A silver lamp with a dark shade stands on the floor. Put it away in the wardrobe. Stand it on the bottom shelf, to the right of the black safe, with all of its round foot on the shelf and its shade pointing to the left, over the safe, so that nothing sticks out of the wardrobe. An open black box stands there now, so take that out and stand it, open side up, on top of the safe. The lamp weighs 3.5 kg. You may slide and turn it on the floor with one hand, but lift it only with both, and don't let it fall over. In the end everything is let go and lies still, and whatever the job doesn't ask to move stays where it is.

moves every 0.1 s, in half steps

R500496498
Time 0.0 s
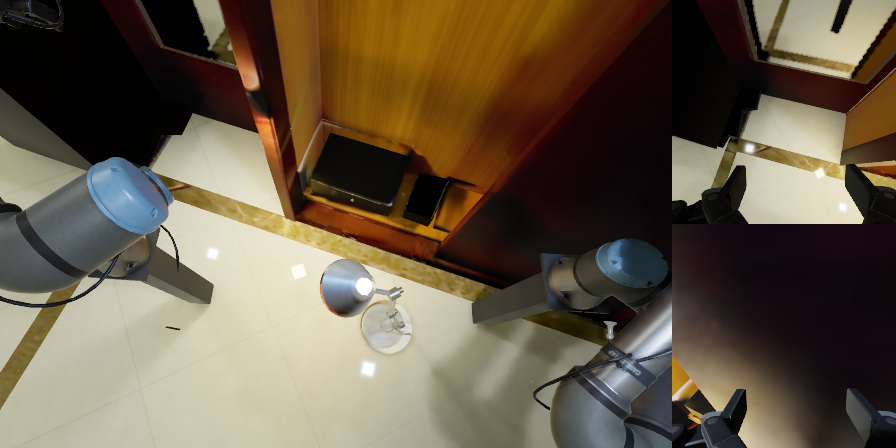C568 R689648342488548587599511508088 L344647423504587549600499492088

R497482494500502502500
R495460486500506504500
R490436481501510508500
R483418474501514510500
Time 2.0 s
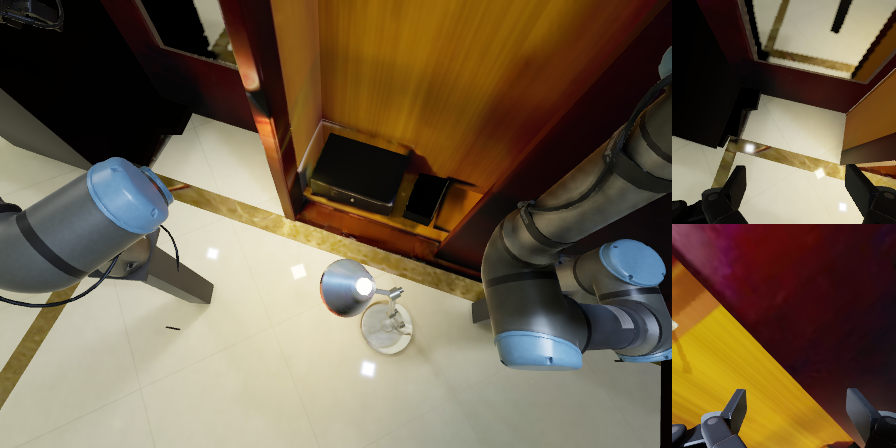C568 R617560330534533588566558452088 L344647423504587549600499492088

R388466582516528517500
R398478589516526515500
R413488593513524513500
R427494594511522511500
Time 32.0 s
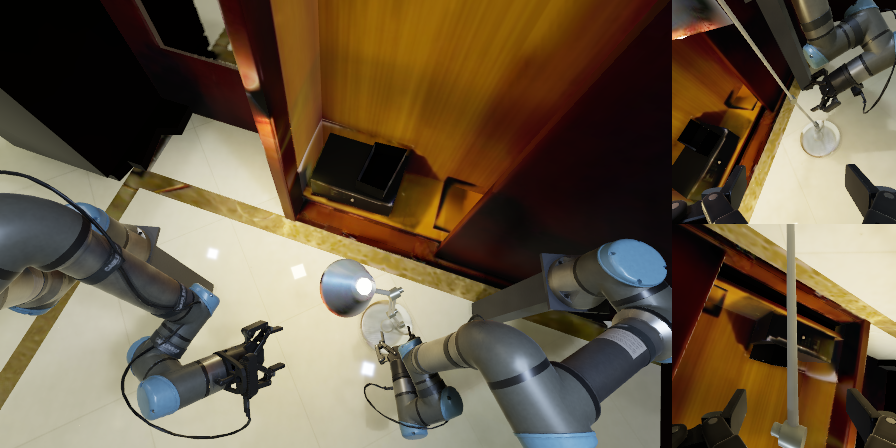C568 R554817281495540592405526484087 L475738262569565533508538408088

L639518504493464475500
L658528512491458467500
L665538520490454463500
L666548530488452459500
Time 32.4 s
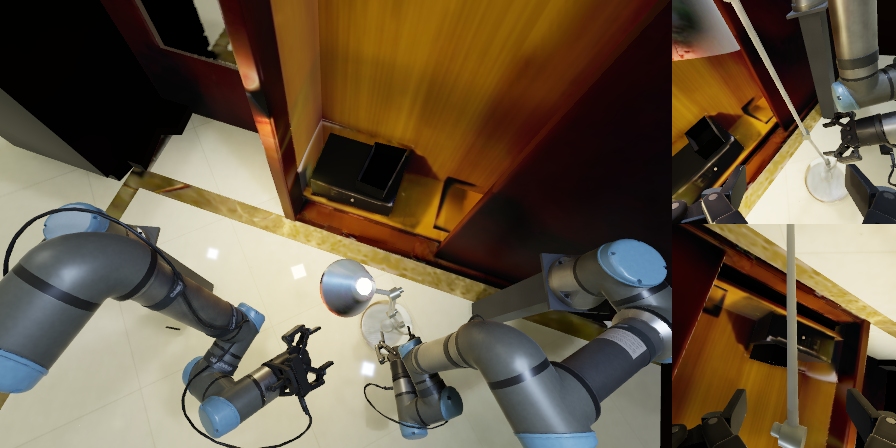C568 R554817281495540592405526484087 L503744264570553548539528412088

L657558541488452457500
L644568550490452457500
L624572556490454457500
L602574560492458459500
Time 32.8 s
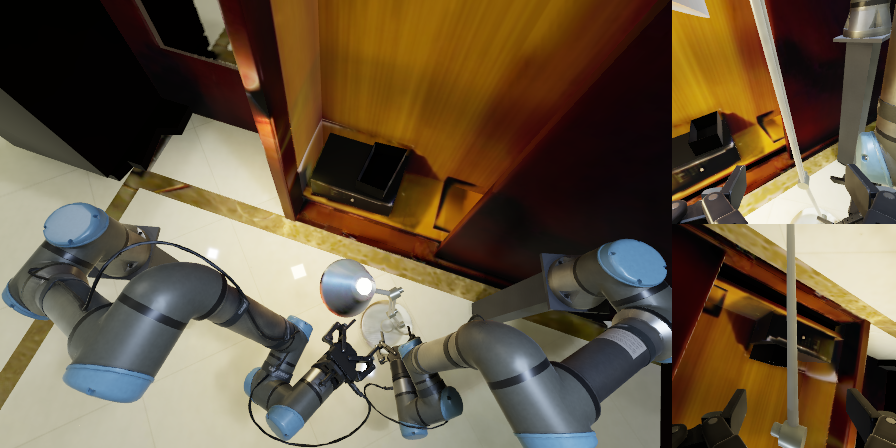C568 R554817281495540592405526484087 L528755273566538565568508427088

L578570559492464463500
L558562553495470468500
L538546540496478476500
L523530526498486484500
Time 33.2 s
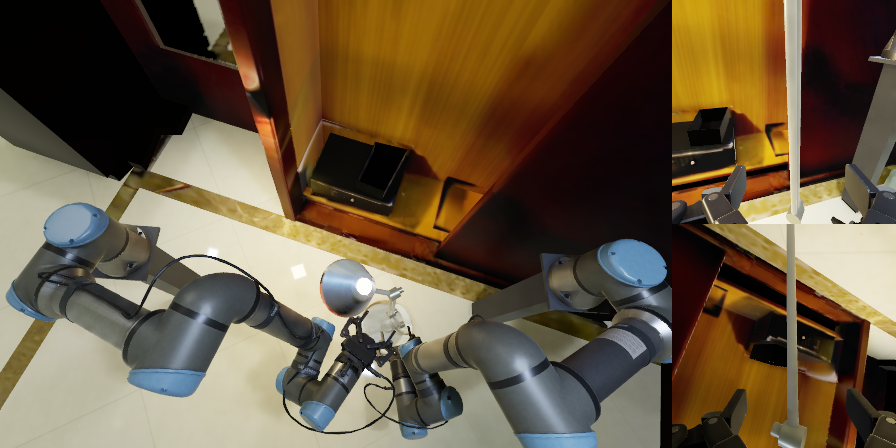C568 R554817281495540592405526484087 L538765281560528575579491440088

L509514511499494492500
L502506504
hold
hold
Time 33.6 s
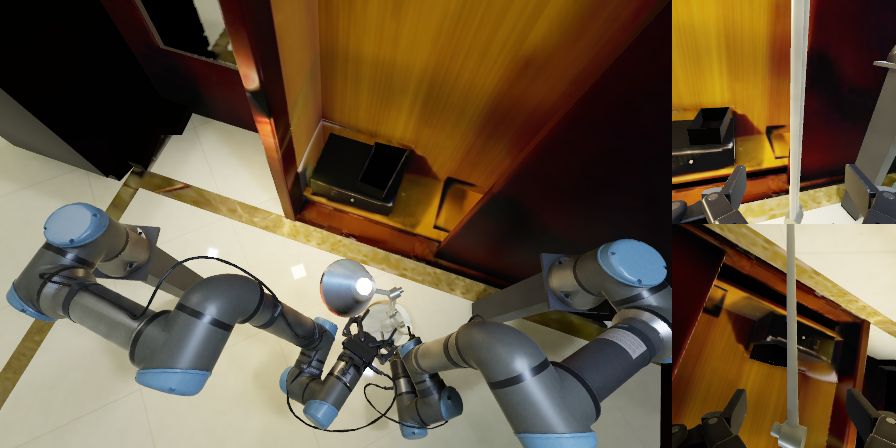C568 R554817281495540592405526484087 L539766282559527576580489441088

hold
hold
R499504510500500500461 L505504508500500502461
R500508518500500500461 L512506515500500502461
R500510524500500500462 L516508519500500500463
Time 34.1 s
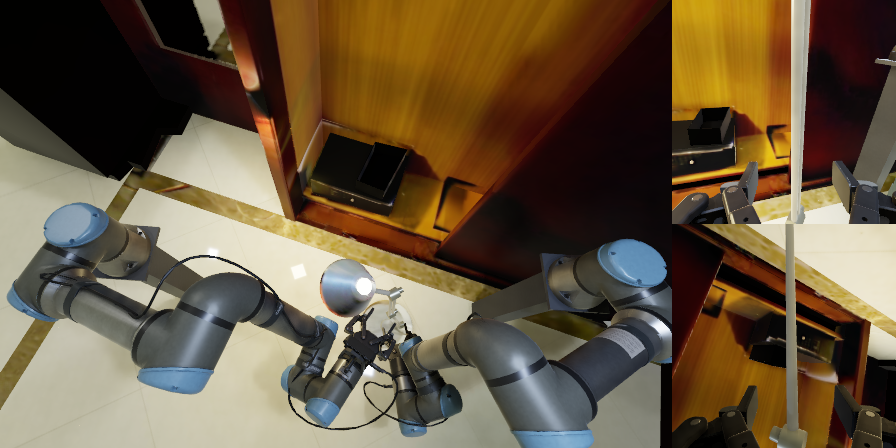C568 R554817282495540592405525484071 L540767283559527576580490441070

R502510522500500500478 L518506516500500500479
R500508520500500498493 L516506515
R502508518 L514506515
R502506516 L511506513
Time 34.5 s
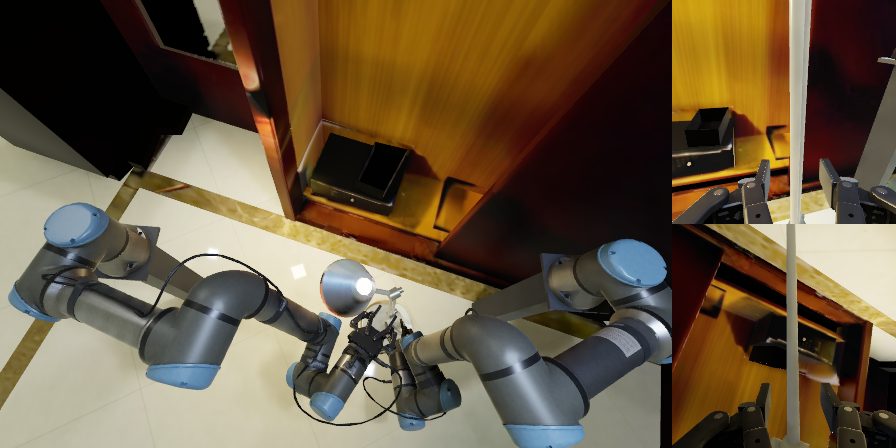C568 R554819286496540591405526484048 L543768287559527576580490441049

R502506516 L511504511
R499506514 L509504509
R501504512 L507504507
R501504510500500500485 L507502507500502500485
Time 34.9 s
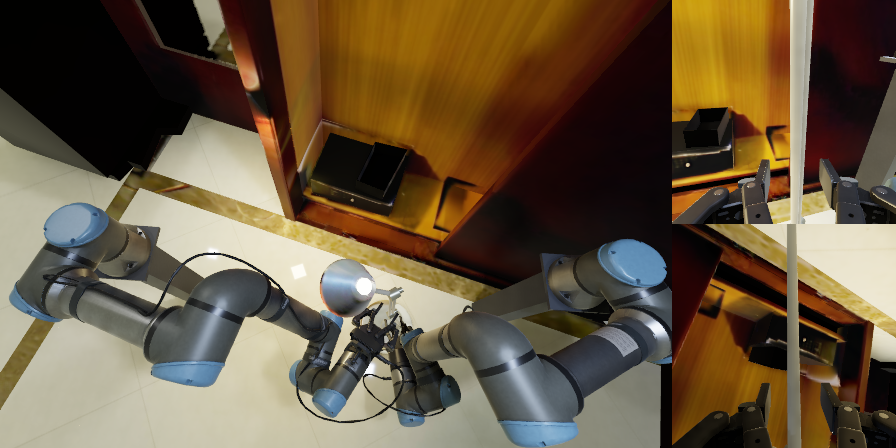C568 R554820288496540591405526484048 L544769288559527576580490441049

R501504510500500500485 L507502507500502500485
R501504508500500500485 L507502507500500500487
R501504508 L507502507
R501502508 L507502505
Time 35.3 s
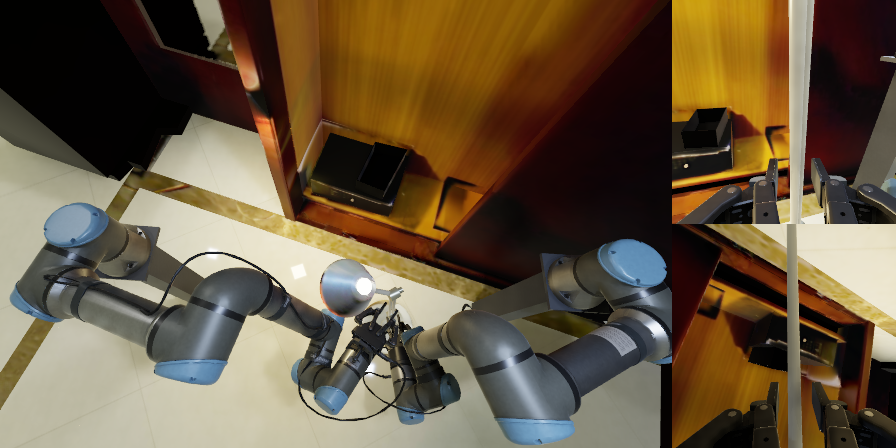C568 R554821290496540591405525484033 L545770290559528576580490441034

R501502508 L505502506
R501502506 L504502504
R501502506 L504500504
R501502506 L504500504
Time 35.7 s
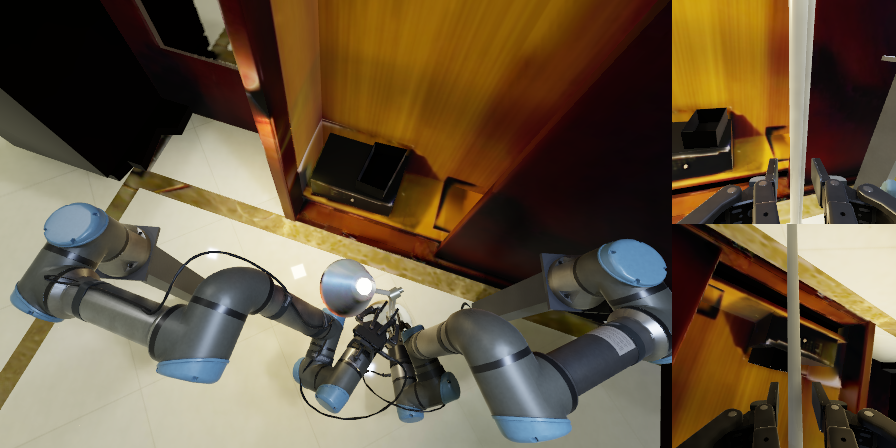C568 R554821291496540591405525484033 L546770290559527576580490441034

R501502506 L504500504
R503502506 L505502506
R501502506 L504502504
R501502506 L502502504
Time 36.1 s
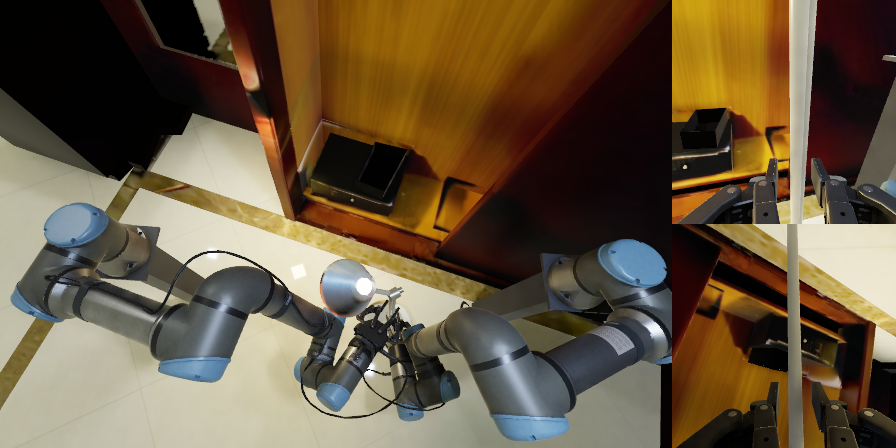C568 R554822292496540591405526484033 L547770291559527576580490441034

R501502506 L504500504
R501502506 L505500506
R501500506 L504502504
R500500504 L502502502
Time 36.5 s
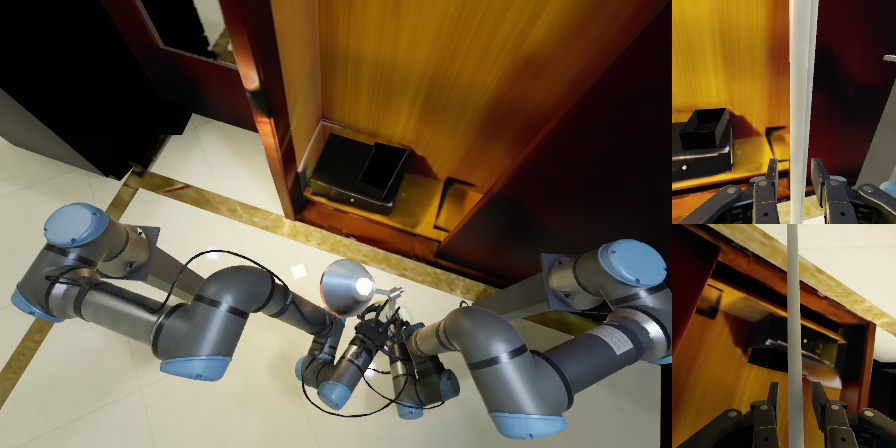C568 R554822293496540591405525484033 L547770292559527576580490441034

R500500502500500500488 L502500502500502500487
R500500502500500500488 L502500502500502500487
R500500502500500500489 L500500500500500500488
hold
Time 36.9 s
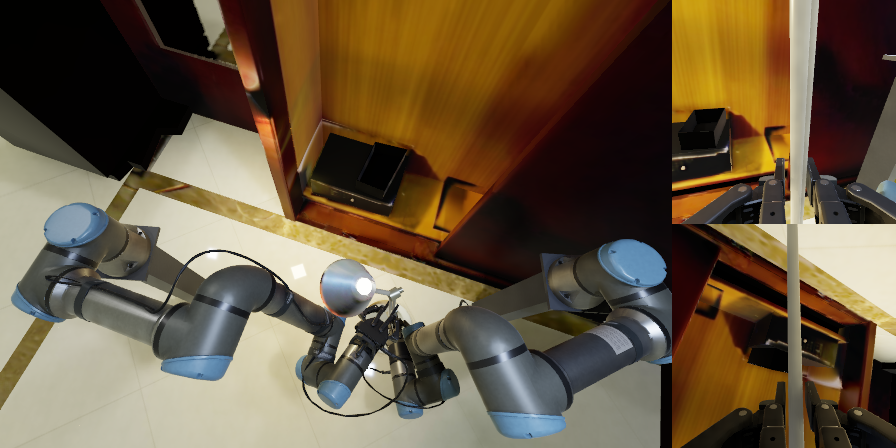C568 R554822293496540591405525484021 L547771292559528576580490441021

hold
hold
hold
hold
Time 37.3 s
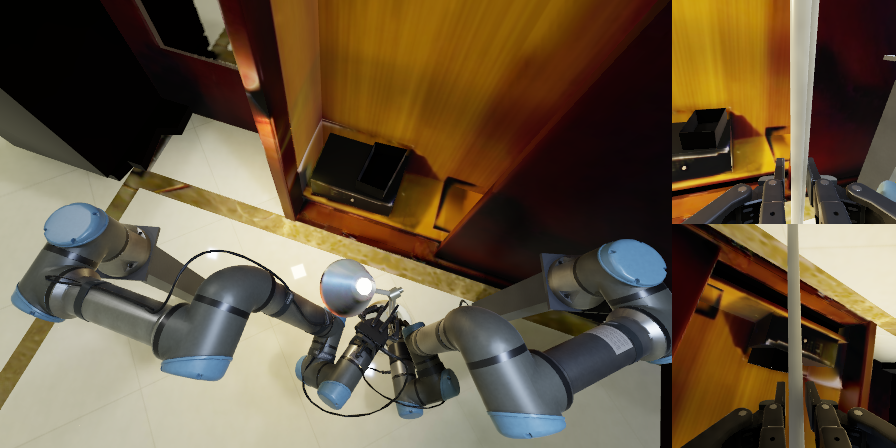C568 R554822293496540591405525484021 L547771292559527576580490441021

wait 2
R500500500500500500493 L500500500500500500493
R502500500500500500493 L500500500500500500493
R502500500500500500493 L500500500500500500494
hold
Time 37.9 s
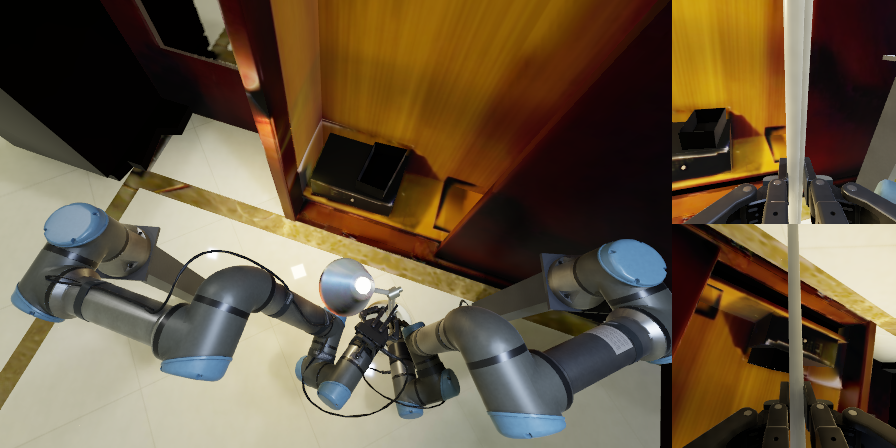C568 R554822293495540591405525484015 L547771292559528576580490441016

hold
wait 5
R502500500500500500486 L500500502500500500485
R502500500500500500486 L500500502500500500485
R502500500502500498486 L500500502500500500485
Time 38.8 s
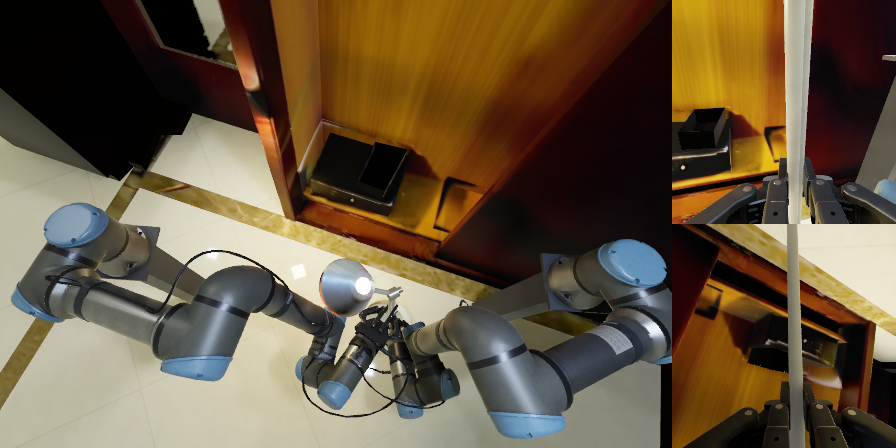C568 R554822293495540591405525484014 L547771292560528575580490441015

hold
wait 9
R500498498 L498498502
R500498500 L498496502
R502494500 L498494502
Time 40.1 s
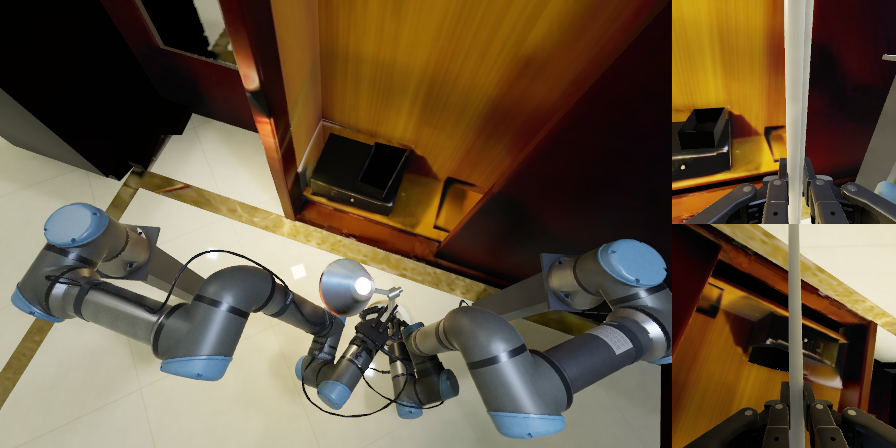C568 R554822293496540592405526484014 L547771292560528575580490441015

R502492500 L500490502
R502486498 L500484502
R498484498 L500480502
R496476496 L500474502
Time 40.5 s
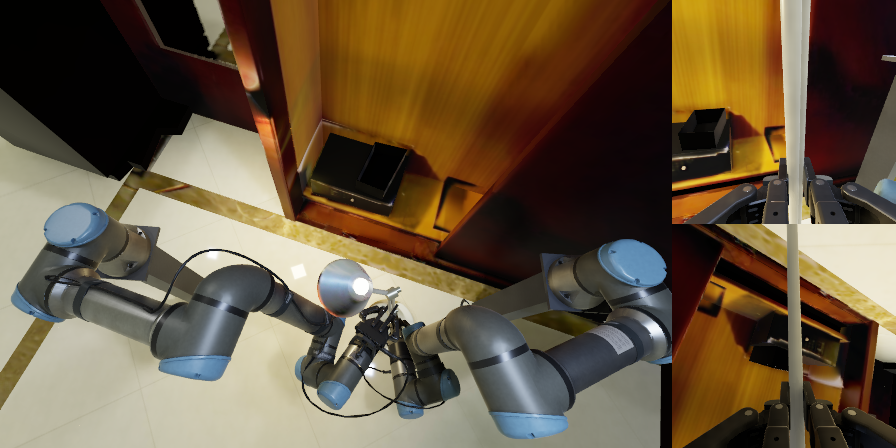C568 R555820293496540592405527485014 L547769292560528575580490440015

R496472498 L500470502
R498466498 L500464502
R496464498 L500460502
R496462498 L500458502
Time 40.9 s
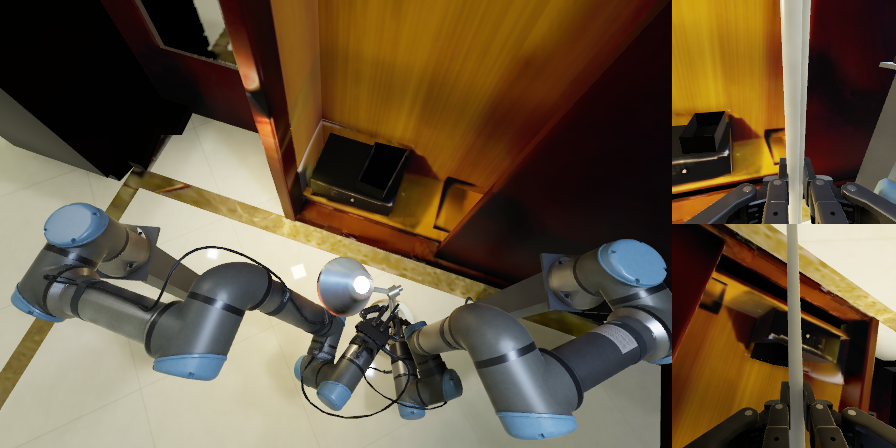C568 R555815293496540592405527485014 L547764292560528575580490440015

R496460498 L500458502
R496462498 L500460502
R496466498 L500464502
R496476498 L500472502
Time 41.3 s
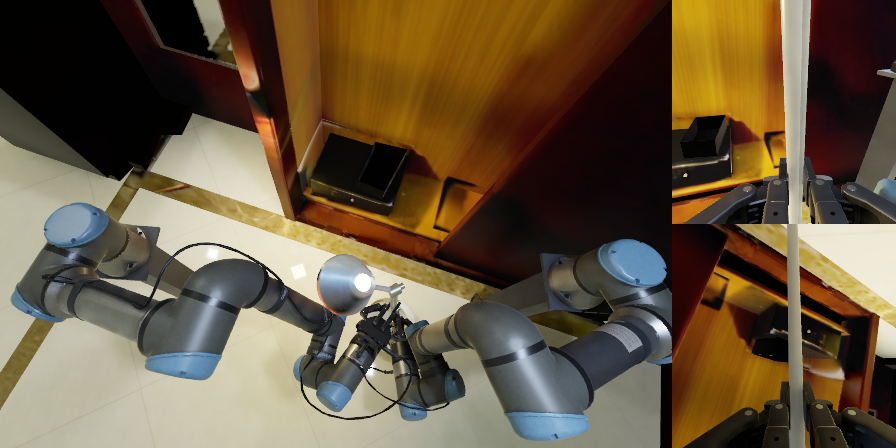C568 R555810293496540592405527485014 L547759292560528575580490440015

R496480498 L500478502
R496488498 L500484502
R498490498 L500488502
R496494498 L500492502
